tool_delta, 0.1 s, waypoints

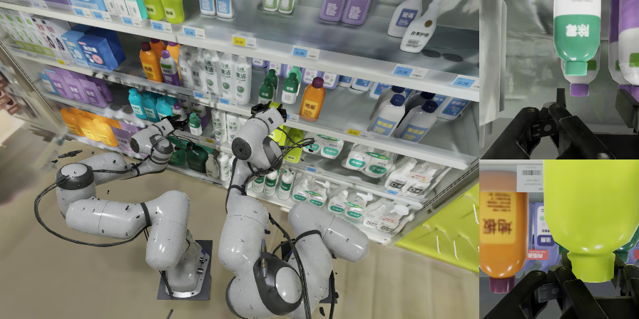R 132 689 779, 39 28 88, -92 3 40, 42. L -312 963 995, 44 34 83, -88 1 47, 58. Camera 1140, -1 80 60, 100 1 0

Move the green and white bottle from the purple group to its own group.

R561496516498496503461 L500500500499501500501
